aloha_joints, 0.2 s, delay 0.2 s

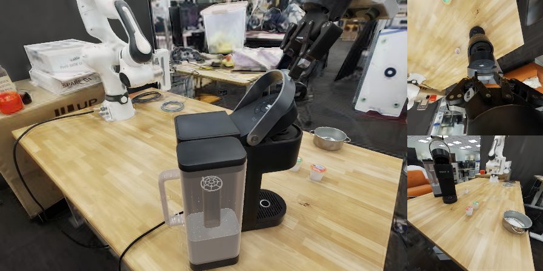R joints -20 -13 28 -127 36 125 -73, 528 172 411, 18 42 -89, -88 48 5, 52. Camera 263 595 529, 69 -52 -50, -62 -79 -3
[-0.345, -0.221, 0.488, -2.216, 0.630, 2.186, -1.269, 0.59]

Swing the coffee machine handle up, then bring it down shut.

[-0.291, -0.293, 0.342, -2.451, 1.097, 2.290, -1.764, 0.13]
